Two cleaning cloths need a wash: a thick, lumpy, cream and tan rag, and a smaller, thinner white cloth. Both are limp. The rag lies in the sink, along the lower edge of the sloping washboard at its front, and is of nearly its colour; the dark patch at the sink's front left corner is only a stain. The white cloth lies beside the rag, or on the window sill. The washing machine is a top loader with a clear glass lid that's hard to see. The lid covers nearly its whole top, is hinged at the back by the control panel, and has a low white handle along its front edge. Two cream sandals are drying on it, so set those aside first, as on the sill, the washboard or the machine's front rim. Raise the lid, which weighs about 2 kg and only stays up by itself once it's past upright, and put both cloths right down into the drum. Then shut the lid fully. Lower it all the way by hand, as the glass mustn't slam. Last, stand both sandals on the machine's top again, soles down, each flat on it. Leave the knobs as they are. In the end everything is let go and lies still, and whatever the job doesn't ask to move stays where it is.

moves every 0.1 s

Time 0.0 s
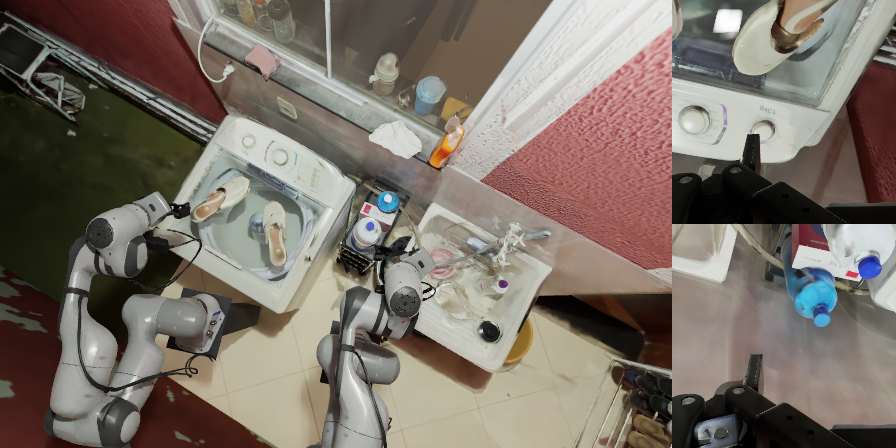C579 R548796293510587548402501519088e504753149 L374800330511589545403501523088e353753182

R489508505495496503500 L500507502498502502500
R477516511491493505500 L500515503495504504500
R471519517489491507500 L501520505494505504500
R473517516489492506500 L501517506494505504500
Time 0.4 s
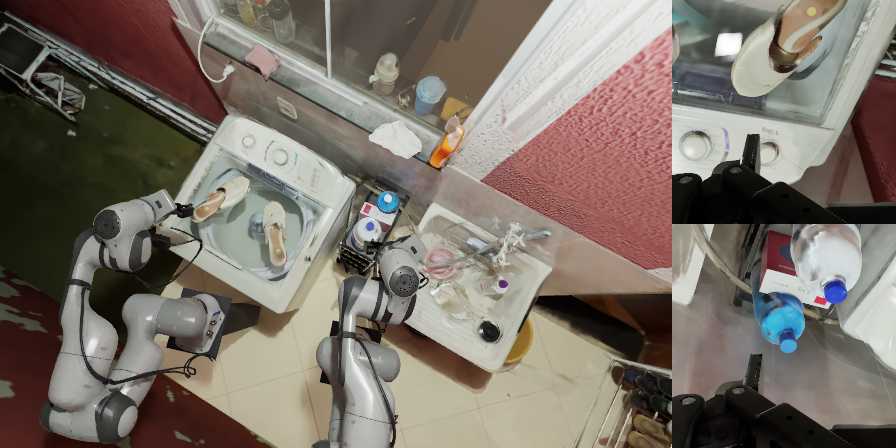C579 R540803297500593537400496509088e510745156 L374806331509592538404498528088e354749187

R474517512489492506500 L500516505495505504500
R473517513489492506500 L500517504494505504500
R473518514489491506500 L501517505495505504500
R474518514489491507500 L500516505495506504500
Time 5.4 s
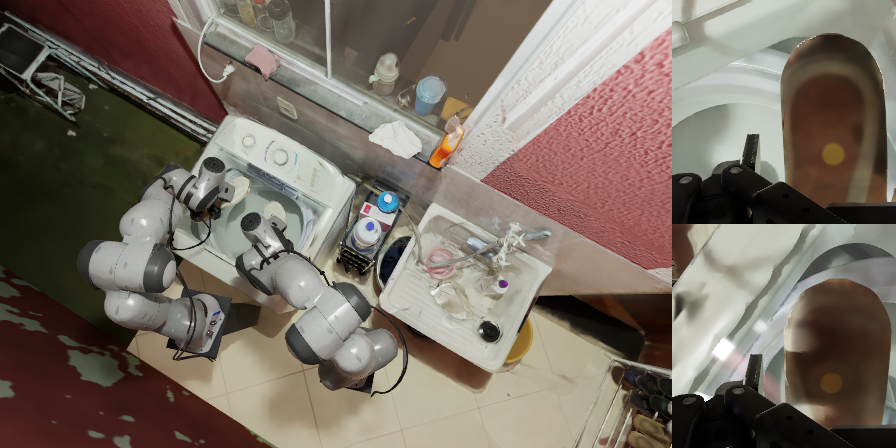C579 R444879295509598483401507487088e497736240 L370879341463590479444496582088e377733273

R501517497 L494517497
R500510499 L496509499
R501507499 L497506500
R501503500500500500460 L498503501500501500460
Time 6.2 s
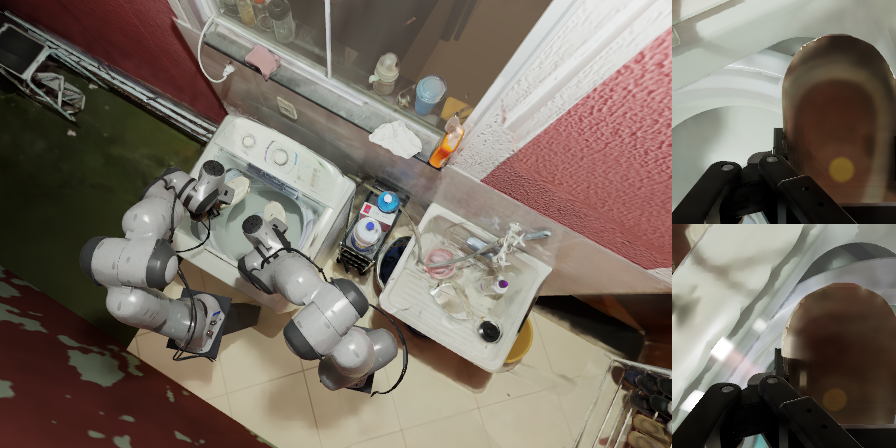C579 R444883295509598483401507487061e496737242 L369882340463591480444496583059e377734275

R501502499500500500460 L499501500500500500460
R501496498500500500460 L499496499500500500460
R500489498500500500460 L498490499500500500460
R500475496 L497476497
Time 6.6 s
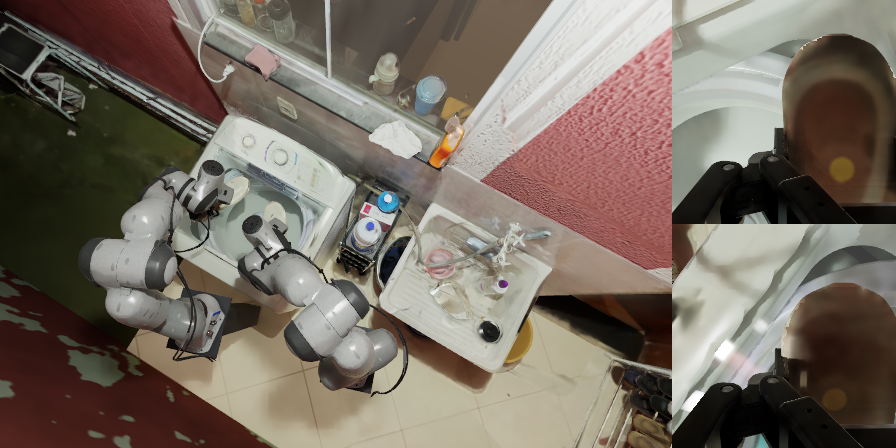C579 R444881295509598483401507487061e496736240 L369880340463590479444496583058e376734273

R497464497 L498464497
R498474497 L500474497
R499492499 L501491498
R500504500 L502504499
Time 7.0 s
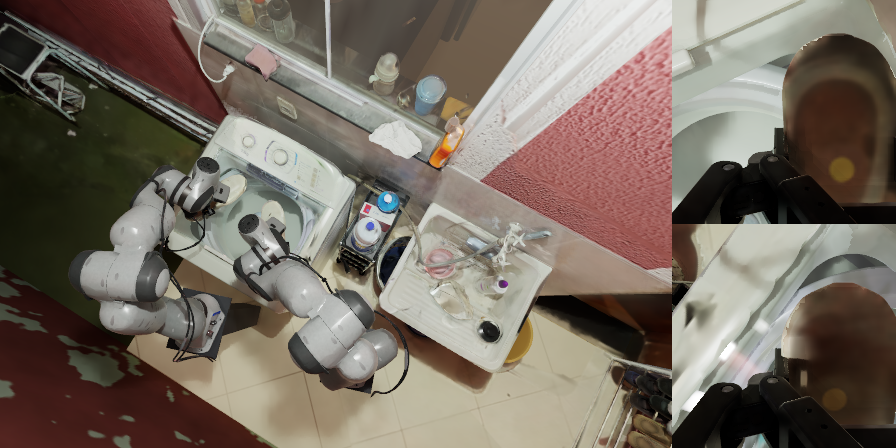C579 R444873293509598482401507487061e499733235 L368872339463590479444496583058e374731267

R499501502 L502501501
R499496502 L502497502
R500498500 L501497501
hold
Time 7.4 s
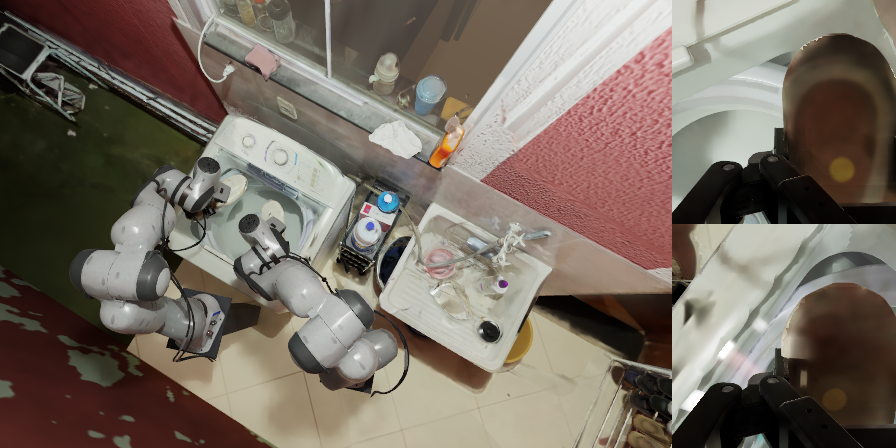C579 R444873294509598483401507487061e499733235 L368872339463591480444496583058e374731267

hold
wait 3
R498501494500496500490 L499501494500492499490
R497501488499491499490 L497501488499483499490
R497502483500490499490 L494502486499480498490
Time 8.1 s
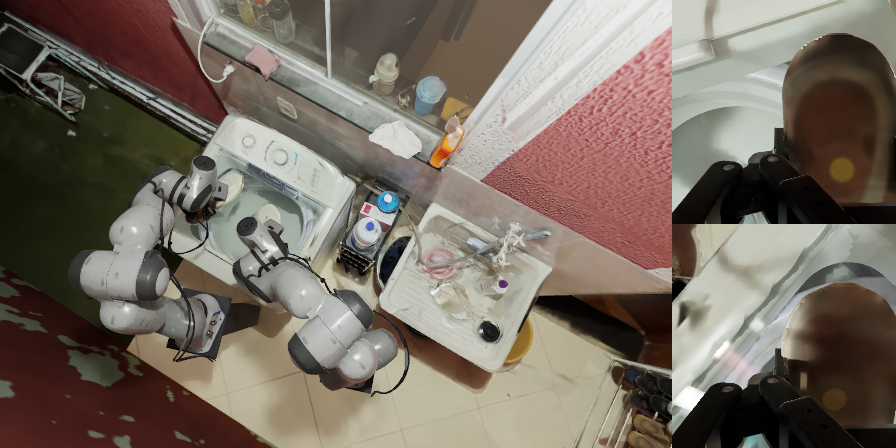C579 R443873291510598483403507479061e498733234 L368873336468591473432497573058e374731267

R498501484500490499490 L494501488499481498490
R499500485500490499490 L496502487499481498490
R498501485500490498490 L496502486499481498490
R498501484500490498490 L495502487499481498490
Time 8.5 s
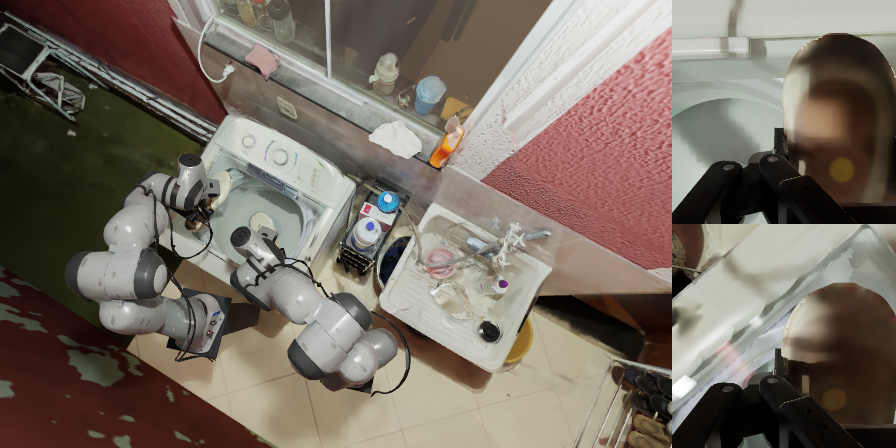C579 R441874284514598484407508464061e498732232 L366873330479591464414500550058e372731267

R498501484500490499490 L495501486499481498490
R499500485500490499490 L495501487499481499490
R498500485500490499490 L496502487500480499490
R498501485500491499490 L495502486499480498490
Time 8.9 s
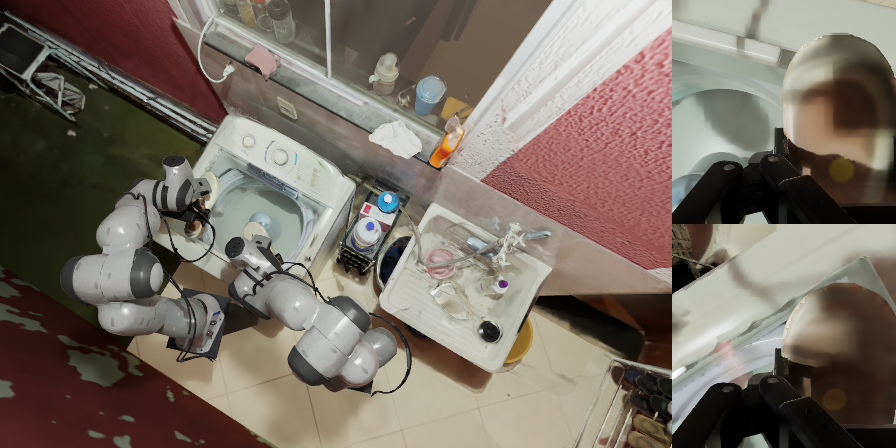C579 R440875278518597486413508451061e497732230 L364874325493591459403503523058e370730266

R498501485500491499490 L495502486499481498490
R499501485500490499490 L495501487499481498490
R498501485500490499490 L496502487500481499490
R498501485500490499490 L495502486500480498490
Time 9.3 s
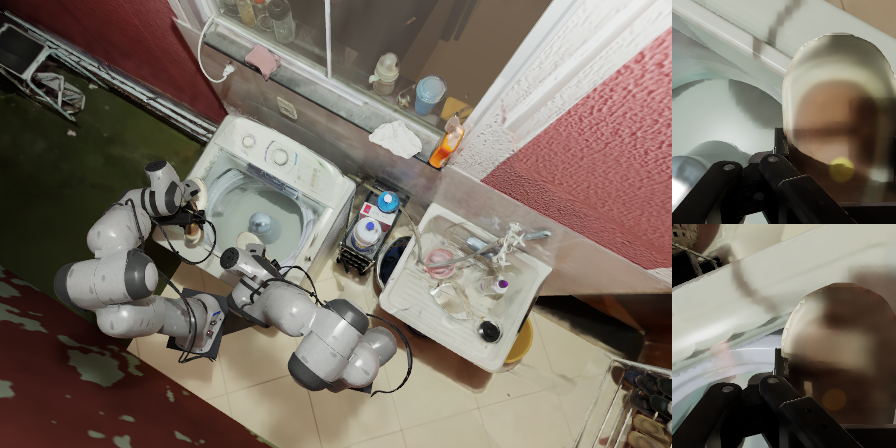C579 R439875271521597487421509439061e497731228 L363874320507590457400505494058e367730264

R498501486500490499490 L495502486500481498490
R498501485500490499490 L495502487499481498490
R498501485500490499490 L495502488499481499490
R498501485500490499490 L495503488499480499490
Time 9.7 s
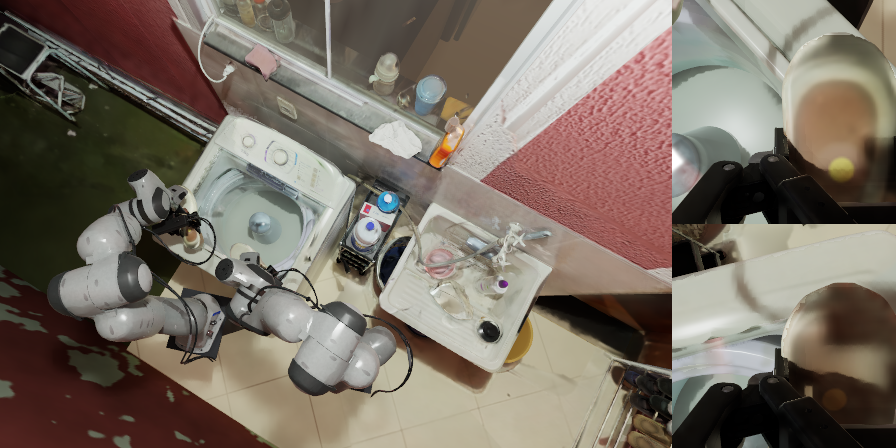C579 R438876265524597490432509428061e496731226 L361875314522589460406507466058e364729260

R498502486501490499490 L495502487500480499490
R497503486501491499490 L495502487500481499490
R498504485500492499490 L496502487500481499490
R498506485500493499490 L496504487499480498490
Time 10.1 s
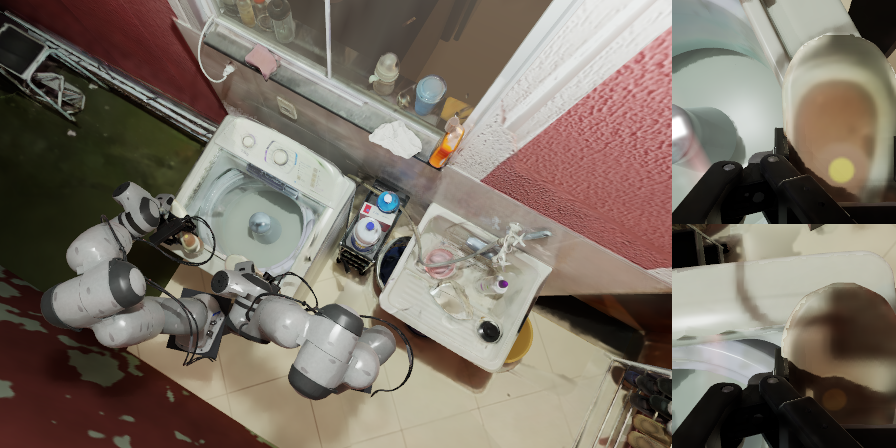C579 R437877259526596493442510419061e495731224 L359875309534588467420509440058e362728255

R497507486500493499490 L495505487500480498490
R497510486500494500490 L493508485500481499490
R497510487500495500490 L492510481500481499490
R498512487501496499490 L491517477499481499490
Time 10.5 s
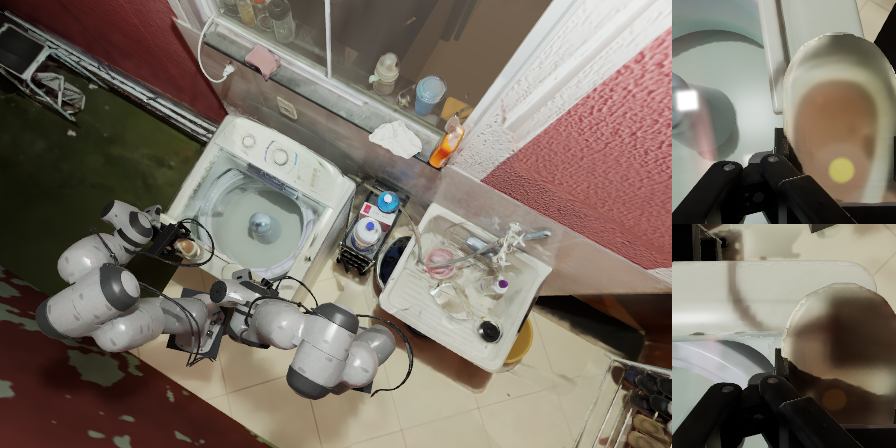C579 R435881253527596495449510415061e493732225 L357879302545586477441510420058e360727252

R497512486500496499490 L490521475499482499490
R498513491 L494519485500490500490
R500512499 L498515496
R501509503 L500509504
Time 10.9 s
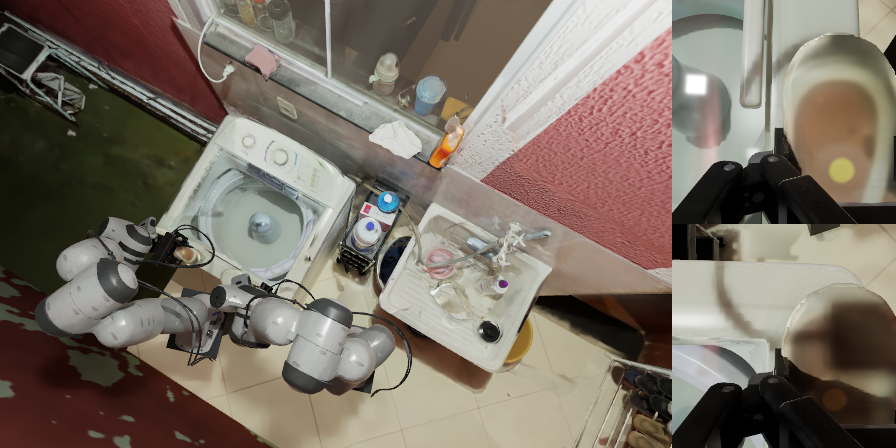C579 R435886250528596495451509413061e491733227 L355885297548586483452510413058e358728254

R500506502 L499508502
R500503501 L498505501
R500503501 L498504500
R500502501501500500527 L499502500500500501530
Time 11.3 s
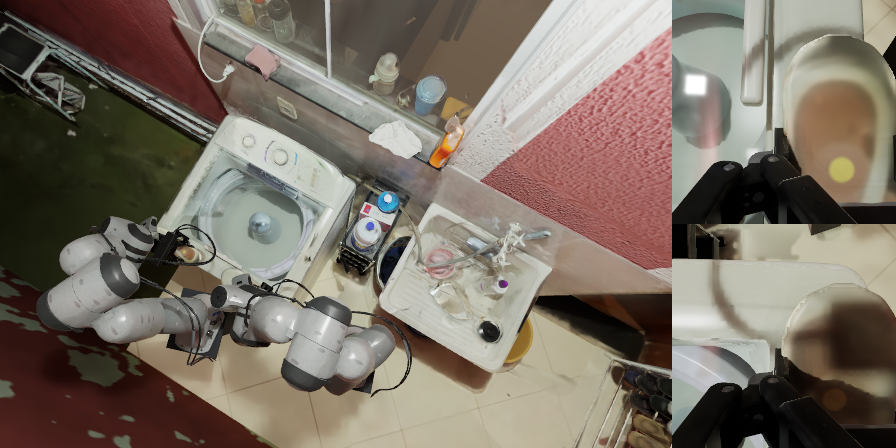C579 R435887250528596495451510413061e490734228 L355886298548586483451510413058e358729257

R500502501501500500527 L499502500500500501530
R500501501501500500527 L498501500500500501530
R500501501500500500521 L499501499499500500522
R498495500500500500512 L496496500499500500514
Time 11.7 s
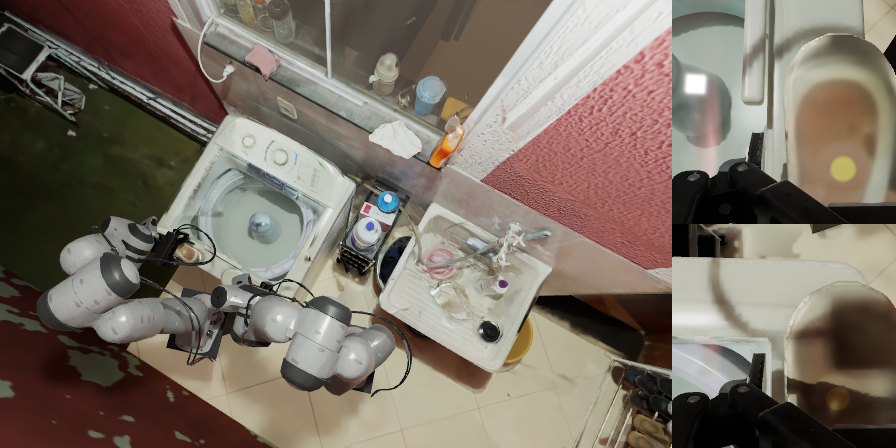C579 R435887251527596496451510413086e491733228 L355886298548586483451510413085e358728256

R497489500 L493491501499500500505
R500476500 L489484502
R504466501 L489480501
R503469513501500502462 L488480501
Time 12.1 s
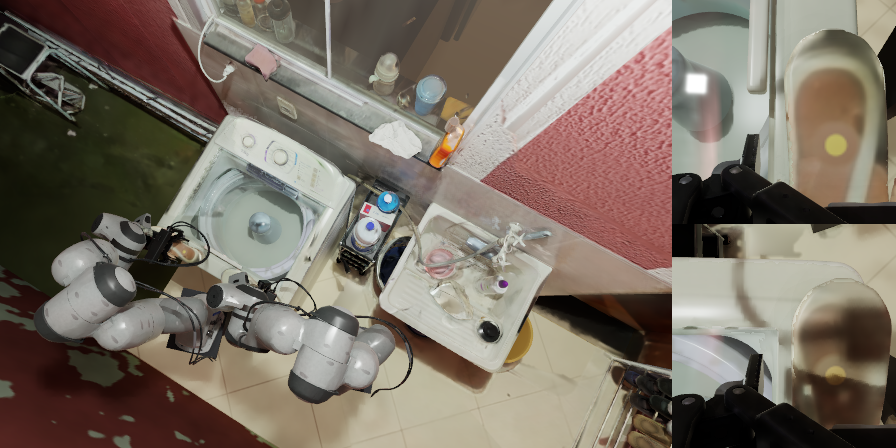C579 R434877252526596496451510413087e495731222 L351880300548586483451510413088e358728250

R500479523503499504462 L488481502
R498491531503499506465 L488481502
R497493533504499506474 L489480503
R496492534504499507484 L491479504501500501460
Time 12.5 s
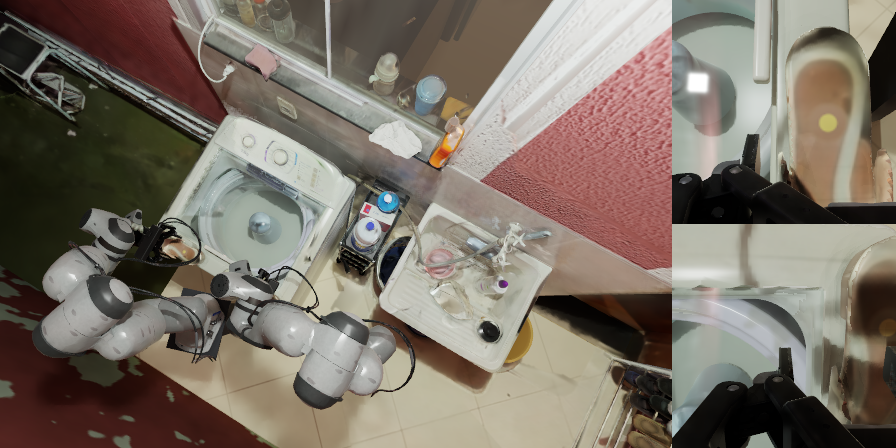C579 R433872265518598501451510413053e499729220 L347872302548586483451510413086e358727242

R494492533504499506493 L493480505502500501460
R488496531504500507491 L495480506503499501462
R482498529504499507491 L495481506503499501471
R475503523504499507492 L497481508505498501480
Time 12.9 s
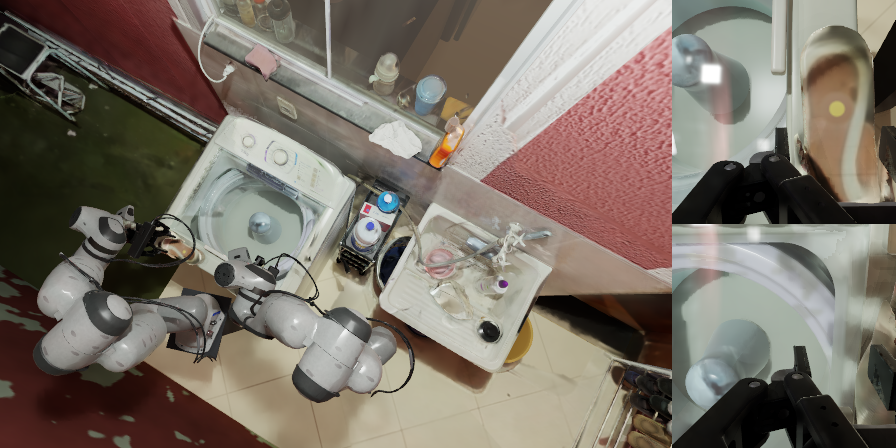C579 R427870278507599507451510414040e498730224 L345863305547587489452515414053e359727233

R472504520504499506500 L499481509506498501489
R468506515504500506500 L501481510506498501500
R468507513504500506500 L502482510506498502500
R468508512504500506500 L502483511506498502500
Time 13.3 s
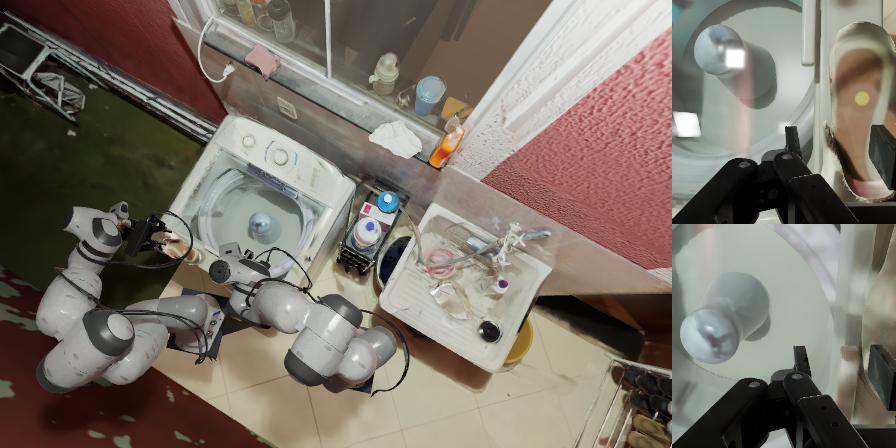C579 R414872284498599513450510414040e493734231 L346855310546589498454522414046e361729223

R468507512504500506500 L502483510507498502500
R467507512503499506500 L502483510507498501500
R467507512503499505500 L502483511507497501500
R467508512504500505500 L503483511506497501500
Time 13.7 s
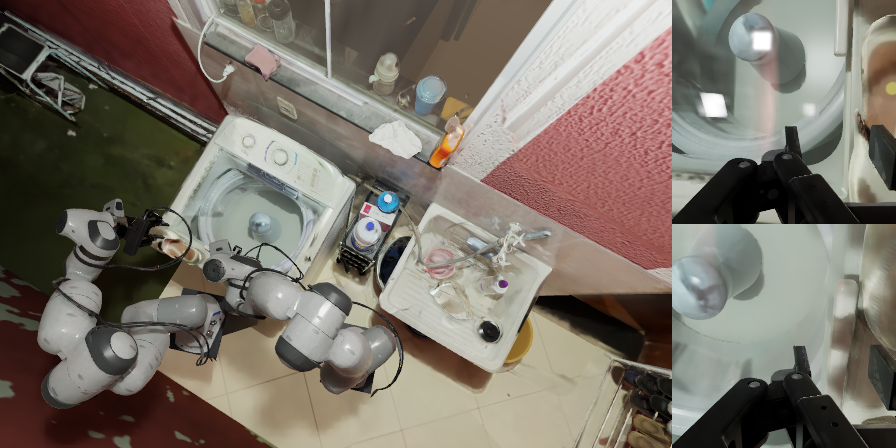C579 R400875289489598517450510414040e487738238 L346847315545589509456531416046e363731214

R467508512504500506500 L503483511506498502500
R471515511503500505500 L504482511506498502500
R475521513502500503500 L504483510507498502500
R480528511 L504483509507498501500
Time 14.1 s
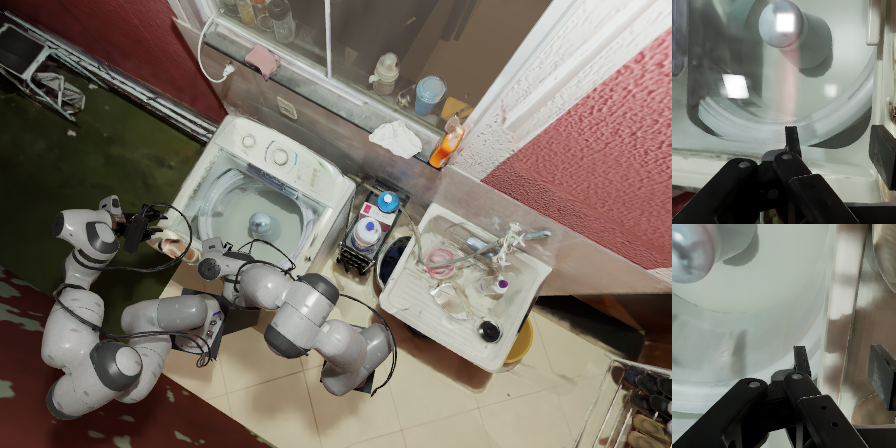C579 R389882294483596521450510414040e480745244 L348839320543588518457538418046e364734206

R484531509 L504483510507497501500
R492524506 L505482510506497501500
R495516505 L506482509506498502500
R497507502 L507482509506498502500
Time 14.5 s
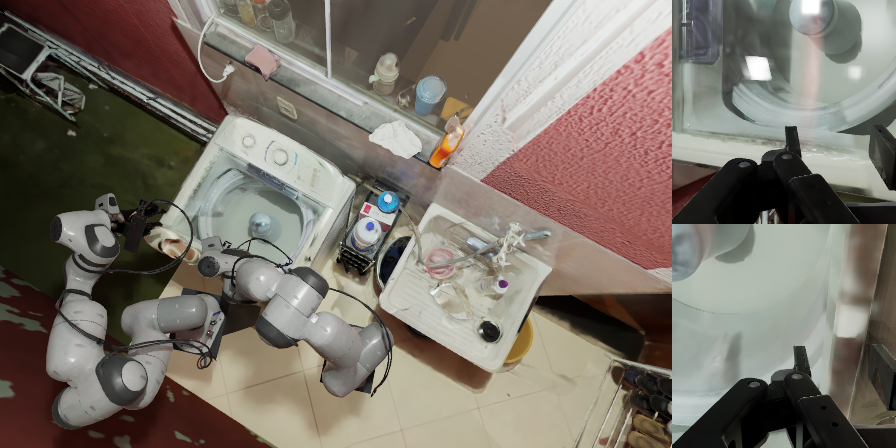C579 R386891297483596521450510414040e474752248 L350831324541587528458545421046e366737200

R498504501 L506482509506498501500
R499503500 L508483509506498501500
R499502500 L507483509506498501500e508508489
R499501500501500500460 L509483508506498502500e509508488
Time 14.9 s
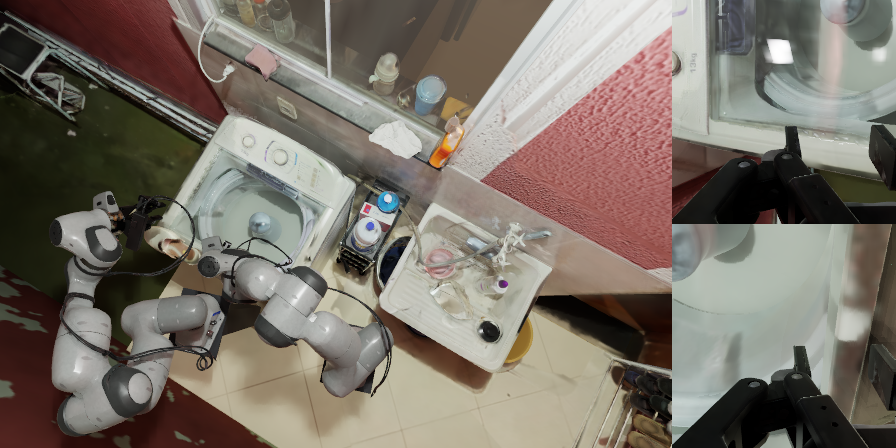C579 R385892297483596521450510414039e473753249 L353823328539584537459552425046e368741194

R499500500501500500460 L508483507506498502500
R500500500501500500462 L508482507506497501500
R500500500500500500472 L508482507506497501500
R502499503500500500481 L509483507505498501500
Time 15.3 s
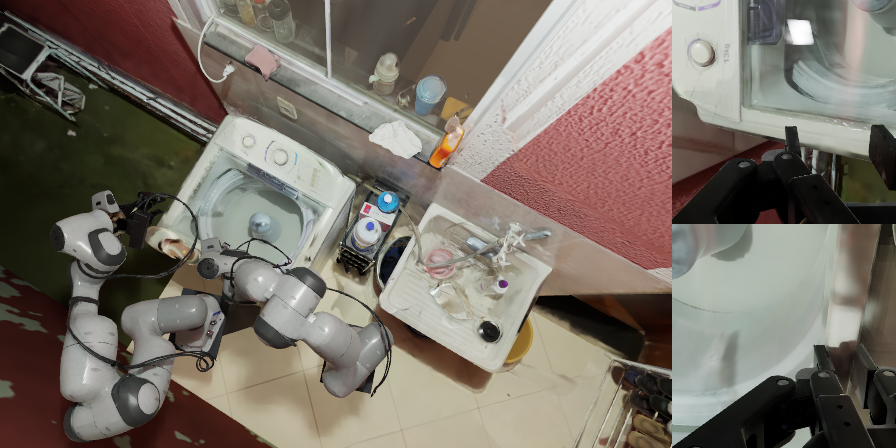C579 R385892296483596521450510414017e472753248 L357814331536581545461557428046e370745189

R503499504500500500484 L509483507505498501500
R502497504500500500484 L508484507505498501500
R502496504499500500484 L506486506505498501500
R502495504 L505490505504499501500
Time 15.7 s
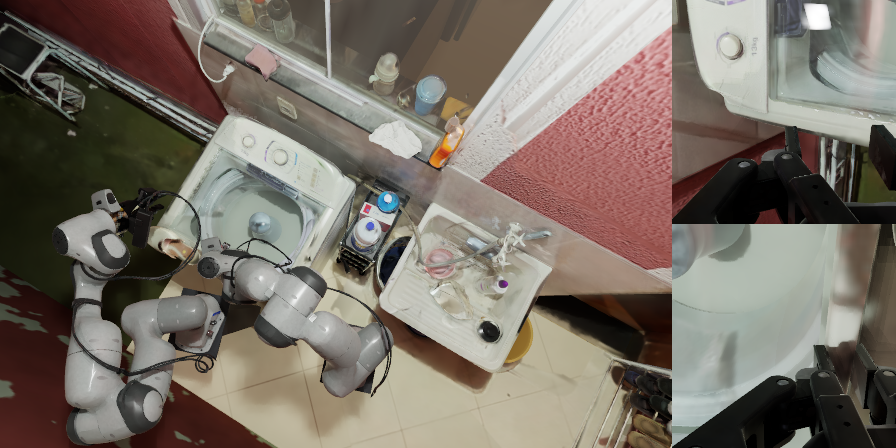C579 R385892296482596520450509414017e473753249 L360808334535578551461562432046e370748186

R502495504 L503496502
R502489503499501501490 L505491504503499500500
R502484503498501502490 L507485506505498501500
R502484503 L506488505504498501500e506504496
